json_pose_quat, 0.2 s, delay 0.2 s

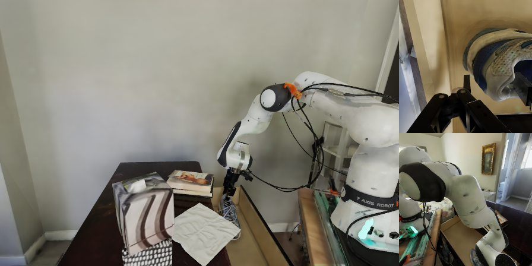R 493 -351 -169, 18 12 -98, -51 86 1, 57. Camera 294 672 513, 34 -90 -27, -93 -36 4
{"arm": {"position": [0.493, -0.351, -0.169], "rotation": [0.104, -0.265, 0.958, 0.034], "gripper": 0.057}}

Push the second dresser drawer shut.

{"arm": {"position": [0.422, -0.365, -0.118], "rotation": [0.088, -0.140, 0.982, 0.094]}}
